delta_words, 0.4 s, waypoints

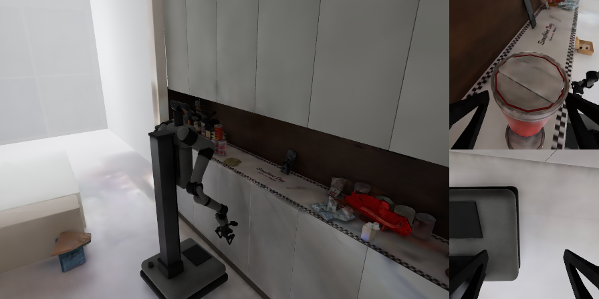R 5 1278 1685, 6 100 5, 66 0 -75, 89. L -58 645 2234, 74 42 -53, -57 -2 -82, 90. Base. Camera 849, 0 34 94, 100 0 0

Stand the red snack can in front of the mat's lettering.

R right 0 tipaway 0 L right 4 down 5 near 3 tipaway 0 close 1 B500500500
